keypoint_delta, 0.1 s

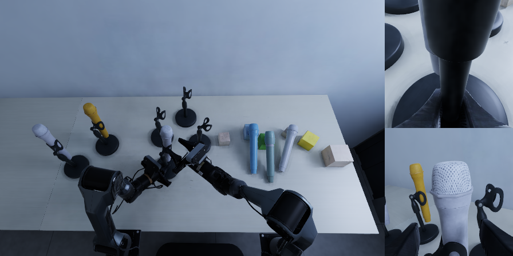R -87 729 328, -77 -1 64, 62 22 75, 59. L -149 928 321, 55 50 67, 77 0 -63, 16. Camera 967, -3 87 48, 100 3 0

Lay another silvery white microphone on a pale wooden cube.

R478506523497505497503506503 L501501499488501510513501490
